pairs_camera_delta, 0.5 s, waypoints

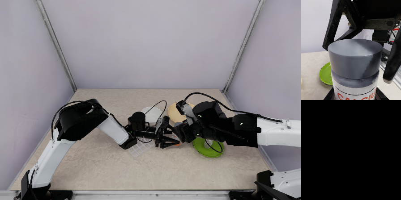R 121 111 602, -49 6 87, -80 37 -47, 63. L 118 164 644, 98 12 -13, -18 62 -77, 51. Camera 653, 0 -77 -63

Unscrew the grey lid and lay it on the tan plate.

R: position x=-2 y=-3 z=-1 rotation rx=+0.5 ry=-0.3 rz=+0.3 grip=-17 | L: rotation rx=+0.3 ry=+0.0 rz=+0.0 grip=-9
